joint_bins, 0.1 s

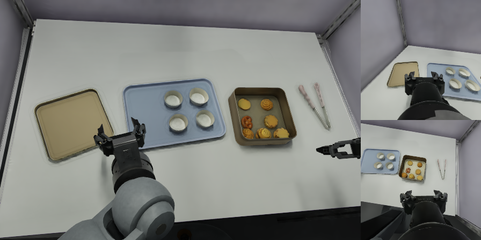R joints -109 -3 58 140 135 -41 59, 317 -283 180, 31 2 -95, 17 -98 3, 93. L joints 82 -43 -1 -132 -65 17 -69, 420 256 114, 78 19 -59, 24 -97 0, 74. Camera 151 206 718, 41 -17 -90, -8 -99 15

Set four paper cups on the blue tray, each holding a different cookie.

145 126 112 128 129 128 125 231 138 130 116 127 127 128 133 186
